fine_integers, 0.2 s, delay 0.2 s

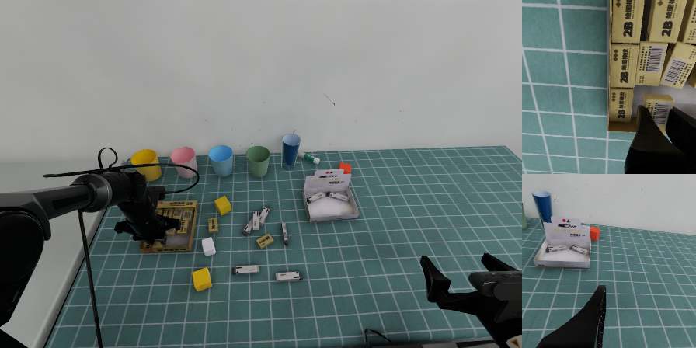R 177 -318 177, 93 -10 -35, -5 -99 15, 100. L 311 303 35, 1 0 -100, 4 -100 0, 20. Camera 25 49 603, 66 -3 -75, -3 -100 1
17692,-31835,17723,24644,647,16958,9980,31106,30261,3462,-31398,-593,-127,2043

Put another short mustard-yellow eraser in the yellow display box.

17702,-31837,17751,24631,663,16961,9980,30891,30246,2769,-31306,-674,-381,1498
